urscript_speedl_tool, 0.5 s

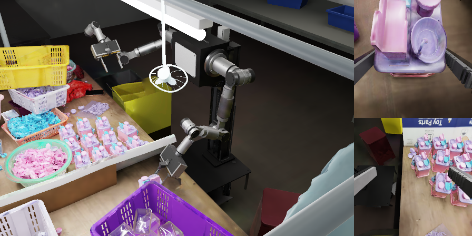R -380 912 1863, 41 64 -65, -84 0 -54, 92. L -96 1198 1204, -58 79 -22, -38 -2 92, 77. Base. Camera 1278, 0 56 83, 100 0 0

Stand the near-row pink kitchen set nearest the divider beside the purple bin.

speedl(in_tool([0.000, 0.000, 0.000, 0.00, 0.00, 0.00]), a=5) # right
rq_move(0) # right
speedl(in_tool([0.000, -0.003, 0.000, 0.02, 0.01, 0.01]), a=5) # left
rq_move(0) # left
set_base([0.000, 0.000, 0.000])
